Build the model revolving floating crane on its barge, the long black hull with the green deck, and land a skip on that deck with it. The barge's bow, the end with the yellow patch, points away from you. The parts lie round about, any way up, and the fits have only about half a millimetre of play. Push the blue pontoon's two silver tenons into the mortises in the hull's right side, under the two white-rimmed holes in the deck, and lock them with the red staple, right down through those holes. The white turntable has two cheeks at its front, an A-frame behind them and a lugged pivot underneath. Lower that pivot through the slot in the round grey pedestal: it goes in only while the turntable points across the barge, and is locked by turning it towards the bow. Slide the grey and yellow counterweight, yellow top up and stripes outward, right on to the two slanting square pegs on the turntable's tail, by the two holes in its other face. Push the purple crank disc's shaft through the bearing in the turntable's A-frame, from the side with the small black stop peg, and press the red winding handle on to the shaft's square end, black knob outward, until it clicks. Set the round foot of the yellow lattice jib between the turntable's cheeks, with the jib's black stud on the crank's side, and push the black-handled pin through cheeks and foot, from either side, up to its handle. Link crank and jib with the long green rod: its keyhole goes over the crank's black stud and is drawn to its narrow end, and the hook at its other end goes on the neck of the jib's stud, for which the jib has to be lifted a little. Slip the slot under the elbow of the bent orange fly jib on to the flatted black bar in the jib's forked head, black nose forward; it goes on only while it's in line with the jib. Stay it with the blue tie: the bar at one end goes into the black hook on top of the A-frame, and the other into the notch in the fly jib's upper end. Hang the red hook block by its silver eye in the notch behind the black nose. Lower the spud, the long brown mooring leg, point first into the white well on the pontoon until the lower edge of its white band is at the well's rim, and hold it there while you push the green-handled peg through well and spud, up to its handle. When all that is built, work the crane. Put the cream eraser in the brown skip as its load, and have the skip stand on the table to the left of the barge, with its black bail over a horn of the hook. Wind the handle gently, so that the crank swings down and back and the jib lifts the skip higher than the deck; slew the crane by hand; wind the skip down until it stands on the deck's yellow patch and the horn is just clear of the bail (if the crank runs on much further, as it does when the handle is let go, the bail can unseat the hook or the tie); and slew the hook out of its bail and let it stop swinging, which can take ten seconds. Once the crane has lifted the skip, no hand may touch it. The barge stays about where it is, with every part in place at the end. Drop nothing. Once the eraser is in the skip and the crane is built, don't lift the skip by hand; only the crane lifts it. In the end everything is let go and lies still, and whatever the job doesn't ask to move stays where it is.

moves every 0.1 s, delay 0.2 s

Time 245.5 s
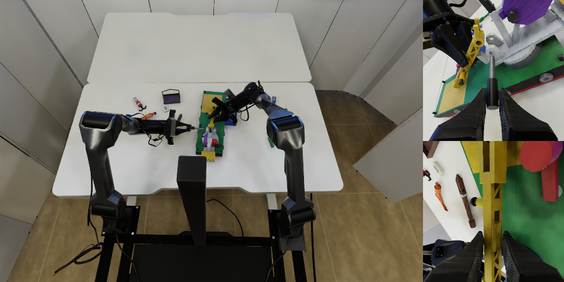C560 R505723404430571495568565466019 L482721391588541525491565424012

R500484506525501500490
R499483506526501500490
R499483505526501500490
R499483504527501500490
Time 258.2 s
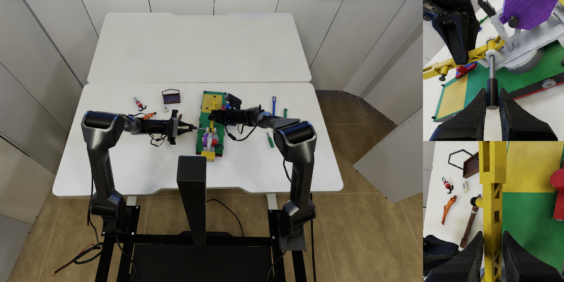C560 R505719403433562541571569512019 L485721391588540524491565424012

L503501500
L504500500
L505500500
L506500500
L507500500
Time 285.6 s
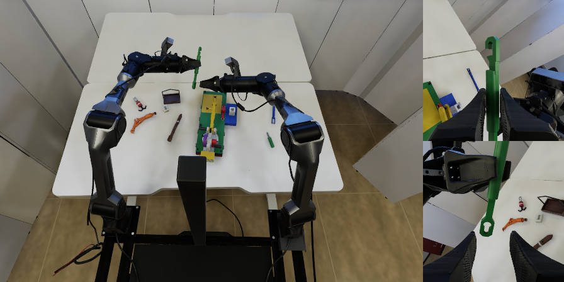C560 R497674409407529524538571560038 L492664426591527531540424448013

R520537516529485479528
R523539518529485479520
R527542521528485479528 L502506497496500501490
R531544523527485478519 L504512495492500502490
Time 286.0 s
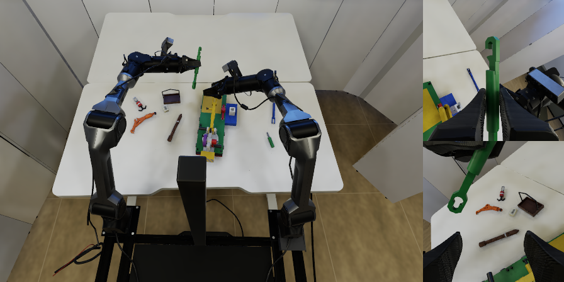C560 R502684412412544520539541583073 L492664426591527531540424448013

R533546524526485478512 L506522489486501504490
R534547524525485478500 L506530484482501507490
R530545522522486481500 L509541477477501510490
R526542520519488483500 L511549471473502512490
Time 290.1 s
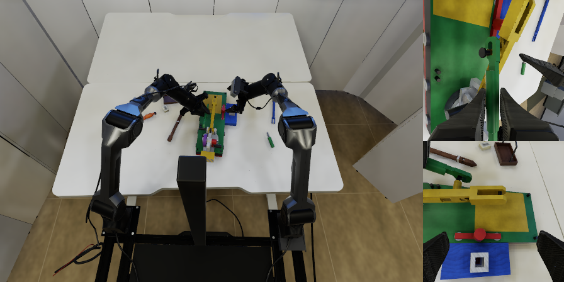C560 R522713424433571521510480597099 L500711402569572496572432514013

L501502499
hold
hold
hold
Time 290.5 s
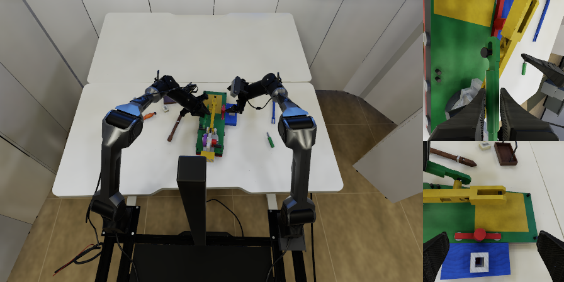C560 R522713424433571521510480597099 L500712402569572496572432513013

hold
L498501500
L496503499500501501490
L497504499
L499504500500500500490
L499504500
L499503500
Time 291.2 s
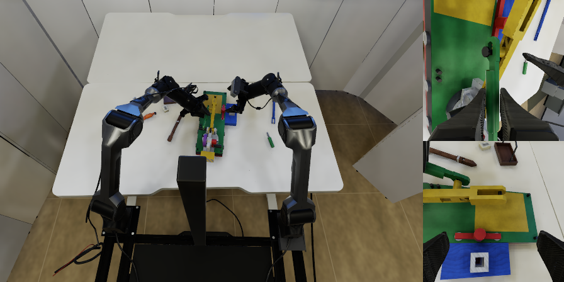C560 R522713424433571521510480597099 L500713401569572495572432513013

L499502501
hold
hold
hold
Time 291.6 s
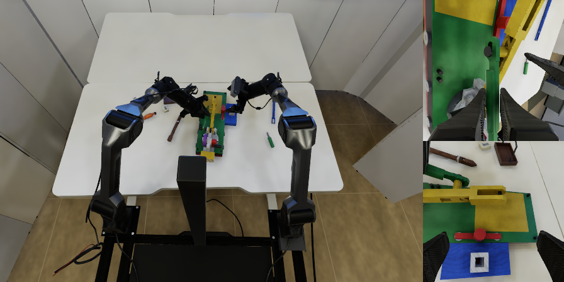C560 R522713424433571521510480597099 L500714401569572495572432513013

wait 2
L499499498
L500498496
L500496494501501499490
L499494493502502499490
L497491492507504498490
L496489493511506497490
L496489493516506497490
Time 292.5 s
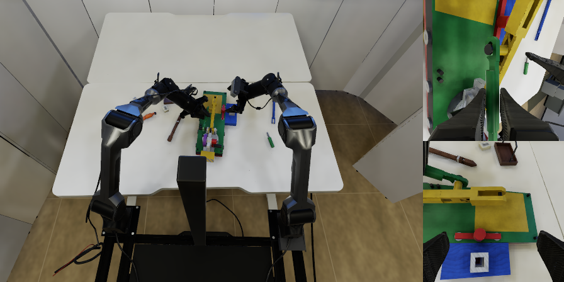C560 R522713424433571521510480597099 L500714400570572496572431511013

L497490493519504497490
L499491494515503498490
L500492494516502498490
L502492493519501498490
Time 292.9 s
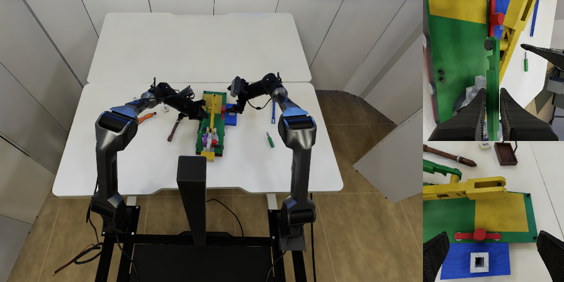C560 R522713424433571521510480597099 L499713398572570503570428497013

L502493493521501498490
L502494493521501498490
L503495494518501498490
L503495494516501498490
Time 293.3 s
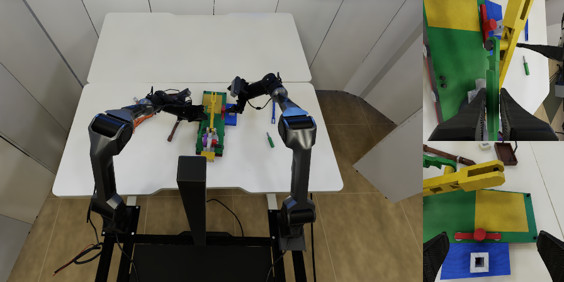C560 R522713424433571521510480597099 L498712397573566517568429483013

L503494495510502499490
L503493495506502499490
L503493496503502499490
L503493496
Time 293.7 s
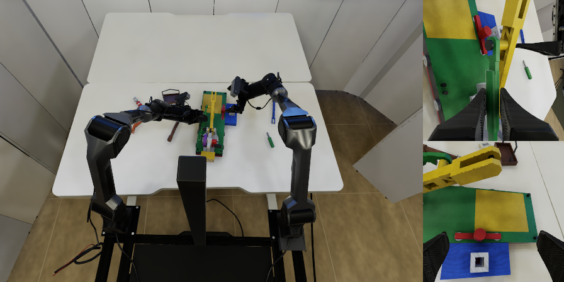C560 R522713424433571521510480597099 L498713397574562526567431472013

L503493496
L503494496
L503495496
L502496498
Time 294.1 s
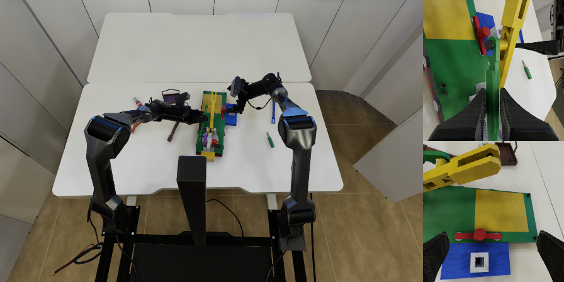C560 R522713424433571521510480597099 L498712396574561527567432471013

L501498499
hold
hold
L501498499500499499490
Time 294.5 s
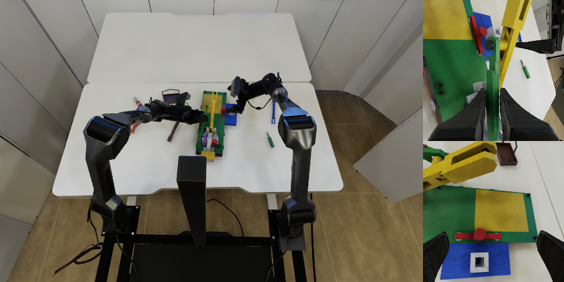C560 R522713424433571521510480597099 L498711396575561527567432470013

L500498498
L500498499
hold
hold
hold
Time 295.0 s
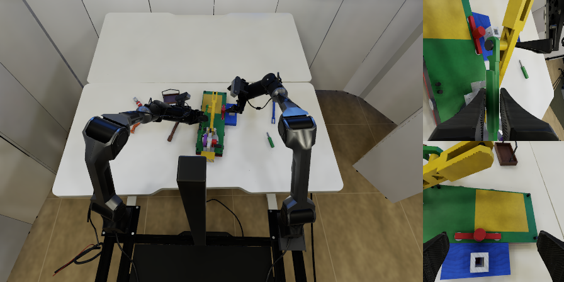C560 R522713424433571521510480597099 L499711395575560527566431470013

L501500500500497500490
L501500500500496500490
L502501501500493499490
L503501501500491498490
L502501501500493499490
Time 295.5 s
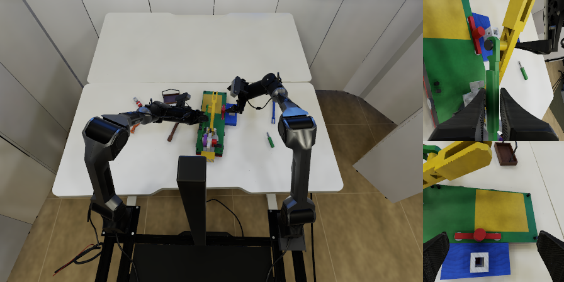C560 R522713424432571521510480597099 L499710395575560529566431472014

L500501502500496500490
L499501502
hold
hold
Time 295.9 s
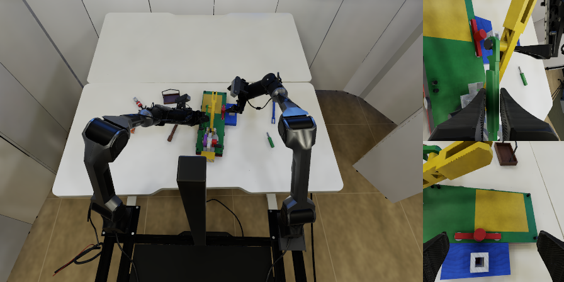C560 R522713424432571521510480597099 L500710395573559533567430476014

L499502503498499500490
L498503504496499500490
L499504506494499501490
L499505507493499501490
L499506508491499500490
L499507507491500500490
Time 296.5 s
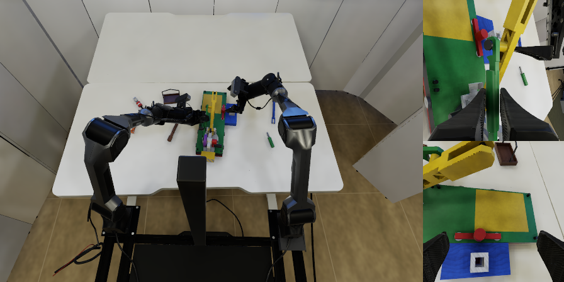C560 R522713424432571521510480597099 L500711395573561532568430479014

L500507507490500500490
L500508507491500500490
L499508507491499500490
L499508507492499500490
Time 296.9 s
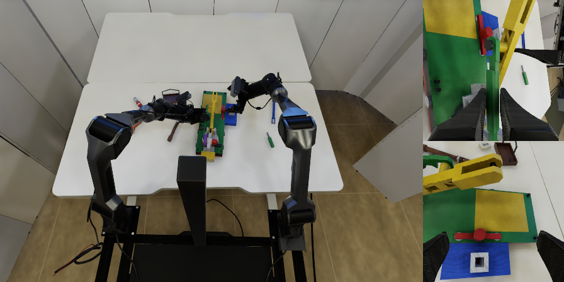C560 R522713424432571521510480597099 L500712397572564527569429485014

L498506505494499500490
L498504504496500500490
L498503504
L499503503
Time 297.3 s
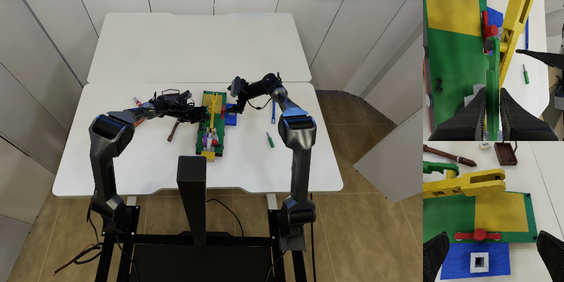C560 R522713424432571521510480597099 L500713398572566523569428489014

L498504503
L498504503
L499503503
L499502502
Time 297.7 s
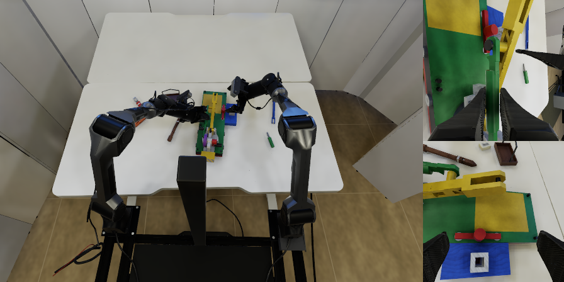C560 R522713424432571521510480597099 L500714398572566522569428490014

L499501502
hold
hold
hold
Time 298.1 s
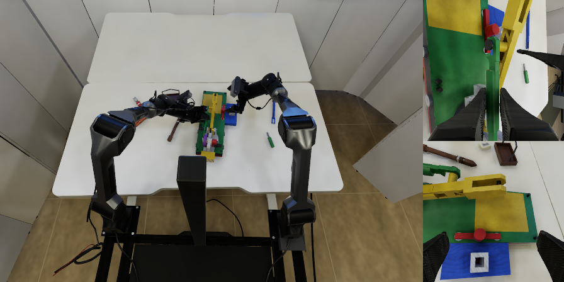C560 R522713424432571521510480597099 L500714398572566521569428491014

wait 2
L500500500500500500514
L500499500500500500512
L491491497500500500508
L481484493
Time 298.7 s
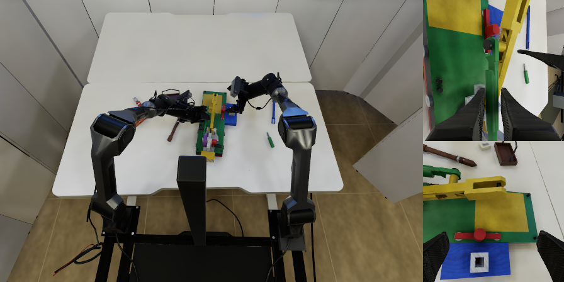C560 R522713424432571521510480597099 L500714398572566521569428491020

L473483494496496499500
L469485496492493499500
L467496503485487498500
L465504509481482497500
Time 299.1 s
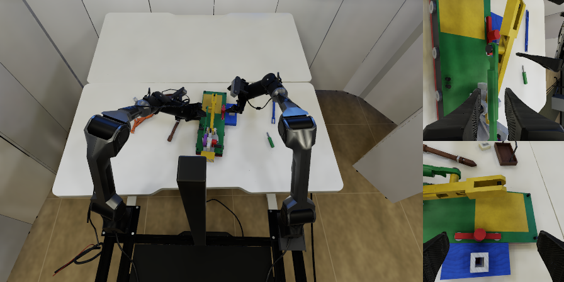C560 R522713424432571521510480597099 L494710399572566523569427494024

L462509514477478496500
L459511517476475495500
L457514517474473494500
L457516515474472494500
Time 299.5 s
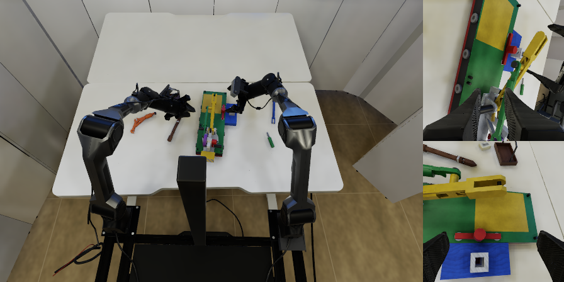C560 R522713424432571521510480597099 L482710404569569525564427524024

L456516513474472494507
L456516511474472494507
L455515509474472494506
L454515508475472494500
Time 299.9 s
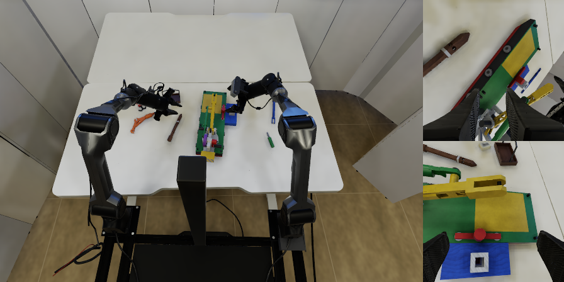C560 R522713424432571521510480597099 L467715411564572527546436562029

L453515505475471494500
L453515503475471494500
L452515500475471493505
L452514499476471493505
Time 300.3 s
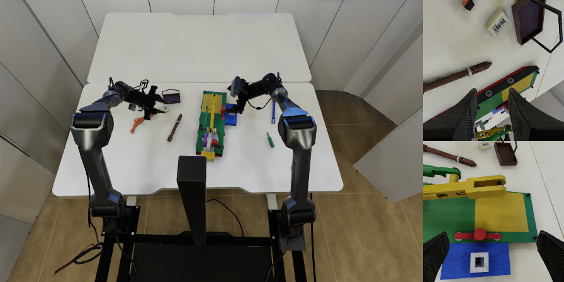C560 R522713424432571521510480597099 L451719415559576528516455588033

L453514496477471494500
L454514495477471494500
L460514494480474495500
L466513493482477495500
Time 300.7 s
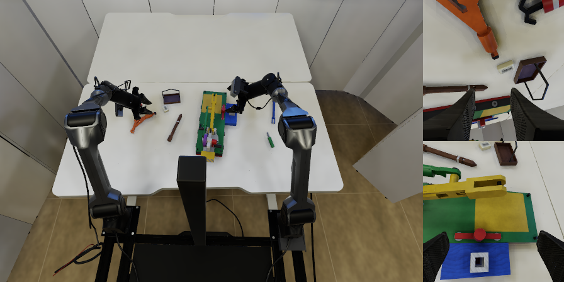C560 R522713424432571521510480597099 L434723416554580528481479596037

L483517496487485496500
L497520499491490497500
L503516499495496498500
L505509499498498499500
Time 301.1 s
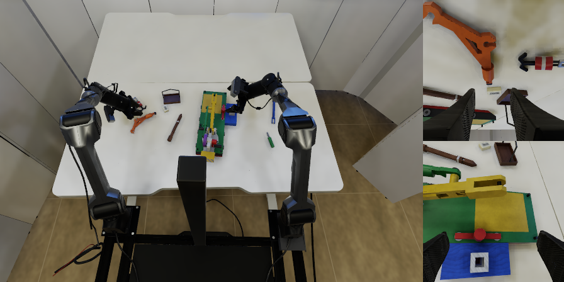C560 R522713424432571521510480597099 L423727416550582527457496590037

L505504499
L505502499
L505502498
L506502498
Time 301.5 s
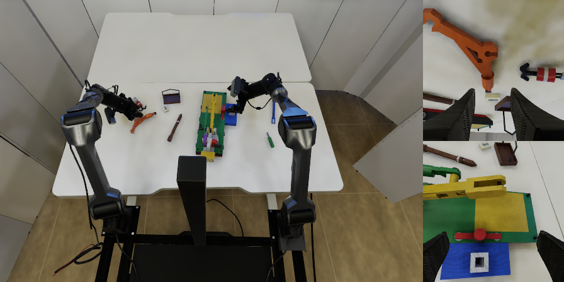C560 R522713424432571521510480597099 L423730416549583526455499589037

L505502498
L503502498
hold
hold
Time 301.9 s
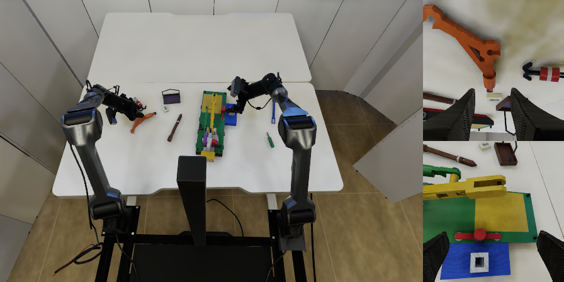C560 R522713424432571521510480597099 L424731416550583526455499589037

hold
hold
L505507502
L508512504
L509514504
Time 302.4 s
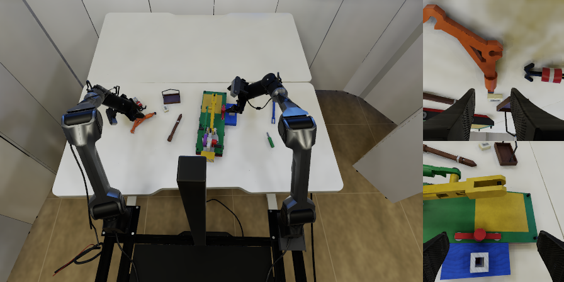C560 R522713424432571521510480597099 L424731416550583526455499589037

L509515503
L508513502
L507512503
L506511502
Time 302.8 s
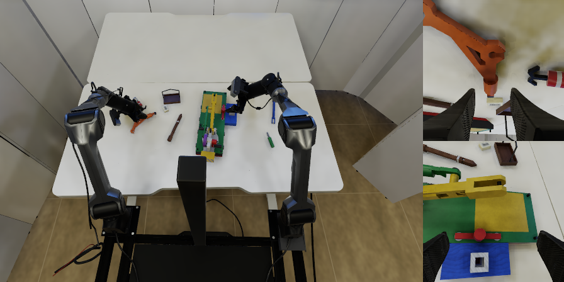C560 R522713424432571521510480597099 L427734417550583526454499589037

L505509502
L504508502
L505509502
L505508502
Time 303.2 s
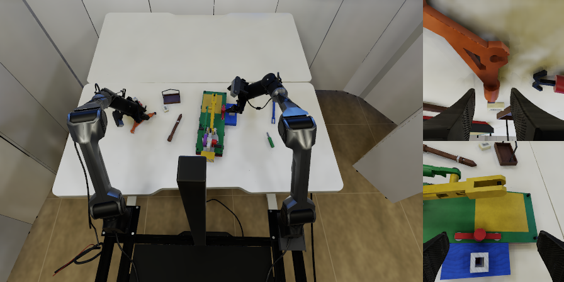C560 R522713424432571521510480597099 L429737418550583526454500589037

L503506502
L502503501
L500502501500501500471
L500502501500501500471
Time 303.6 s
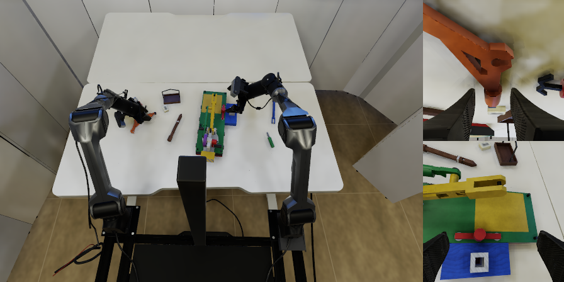C560 R522713424432571521510480597099 L430739418550583526454500589037

L500502501500501500485
L500501501501501500492
L500501500500501500492
L500501500500501500492
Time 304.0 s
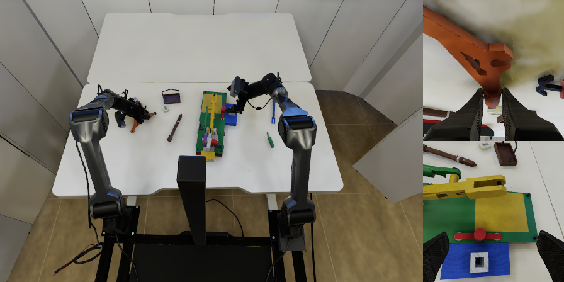C560 R522713424432571521510480597099 L430739418550583526454500589018

hold
hold
hold
hold
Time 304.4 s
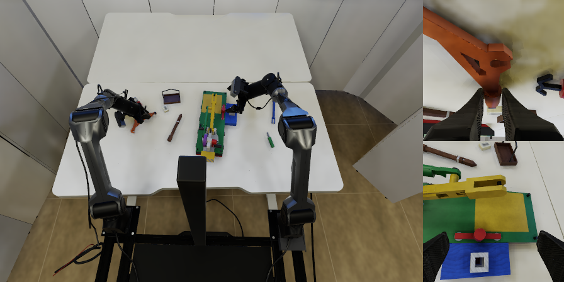C560 R522713424432571521510480597099 L430739418550583526455499589018

L500487499
L500473499500501501490
L498470497504506507490
L496468498509511512490
L495475499513517518490
L494483498516521522490
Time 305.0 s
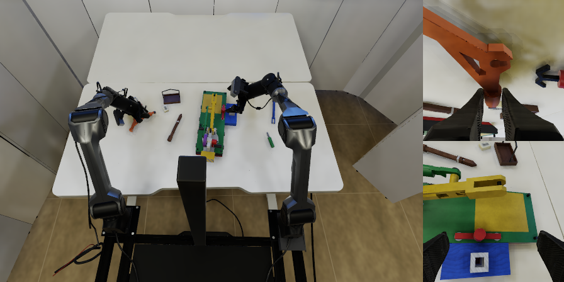C560 R522713424432571521510480597099 L430734418547584525460495592018

L492490499517523524490
L490492502518525525490
L490492505519526525490
L491491506519526526490
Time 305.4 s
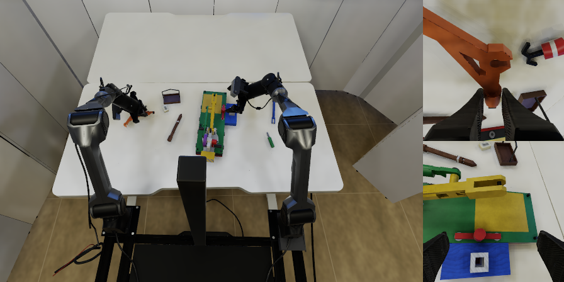C560 R522713424432571521510480597099 L429732417537589527485477596018

L492490508519526526490
L493489510519526526490
L494487512519527525490
L495486514519527525490
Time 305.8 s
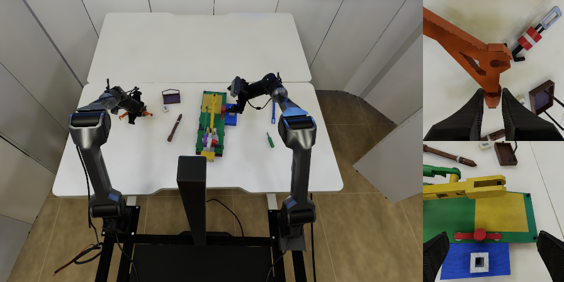C560 R522713424432571521510480597099 L426732418523591535522460589018

L497484515520527525490
L498483516520527526490
L501480518520527526490
L502478519520527526490
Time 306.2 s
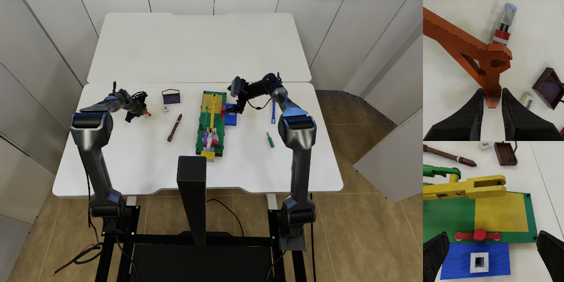C560 R522713424432571521510480597099 L426732421513588546558456568018

L505476520520527525490
L507475520520527525490
L510473521521526525490
L513472521521526526490
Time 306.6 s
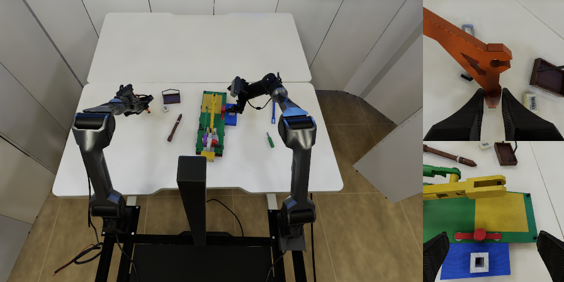C560 R522713424432571521510480597099 L427729426507581558586465537018

L516470522522526526490
L518469522522526525490
L522469521522525525490
L525470520522525524490
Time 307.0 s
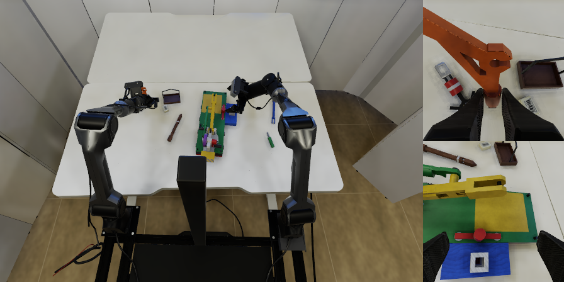C560 R522713424432571521510480597099 L431724432507570571599487503018

L528471519523525525490
L530471518523525524490
L534470517524524524490
L537468516525524523490
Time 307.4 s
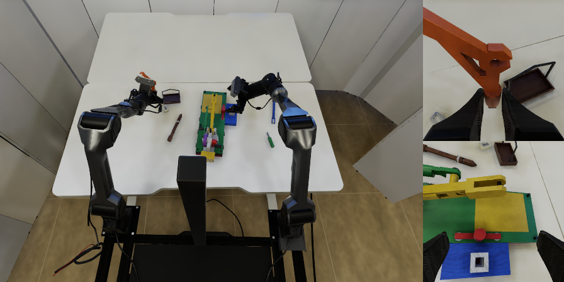C560 R522713424432571521510480597099 L439717438513555582595516475018

L540465516527524522490
L542462515528523521490
L545461512529523520490
L547461510529523520490
